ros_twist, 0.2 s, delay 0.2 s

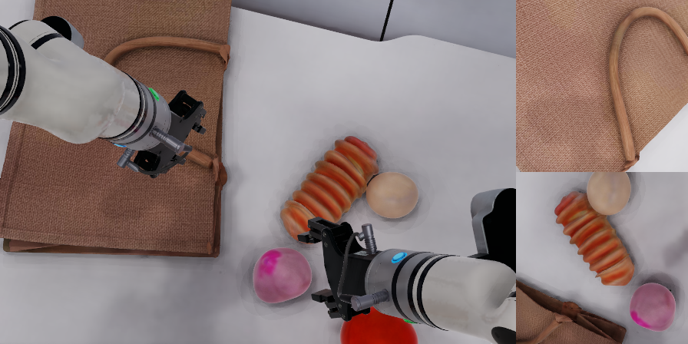R 332 -57 154, 20 47 -86, -78 -45 -43, 54. L 430 113 150, 29 -13 -95, 89 -34 32, 32. Camera 110 -53 989, 34 9 -94, 26 -97 0

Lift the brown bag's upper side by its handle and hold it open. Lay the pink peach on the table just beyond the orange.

right_twist: {linear: {x: -0.037, y: 0.033, z: -0.006}, angular: {x: -0.34, y: 0.30, z: -0.20}}
right_gripper: {position: 0.054}
left_twist: {linear: {x: -0.030, y: 0.007, z: 0.056}, angular: {x: 0.37, y: -0.02, z: 0.26}}
left_gripper: {position: 0.031}
